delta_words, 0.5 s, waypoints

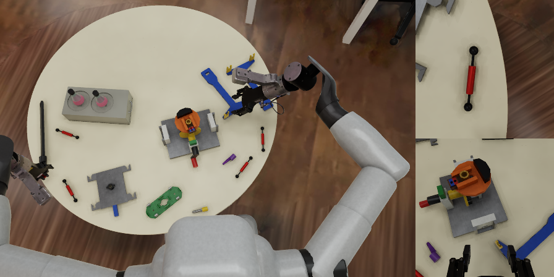R 81 983 470, -67 74 3, 5 1 100, 51. L -615 1119 253, -1 100 0, -72 -1 -70, 10. Camera 1176, -2 94 33, 100 2 0

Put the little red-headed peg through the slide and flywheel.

R right 0 tipaway 0 open 1 L right 159 down 11 away 69 tipaway 11 cw 1 tipright 22 close 10
